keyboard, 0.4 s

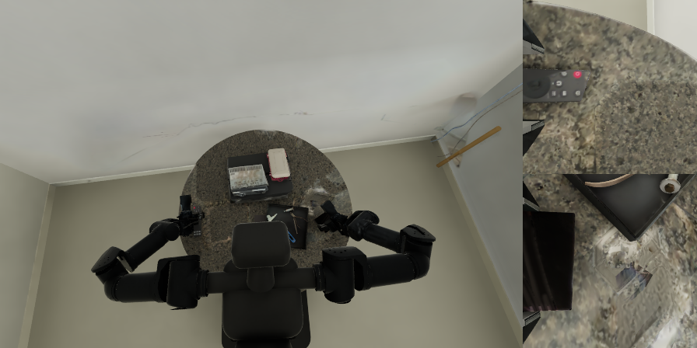R 321 1359 265, -21 94 28, 81 1 59, 86. L -370 1332 296, -4 91 41, 99 0 10, 64. Camera 1385, -1 93 37, 100 2 0

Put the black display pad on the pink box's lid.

R> d1 r32 w1 x12 L> x1
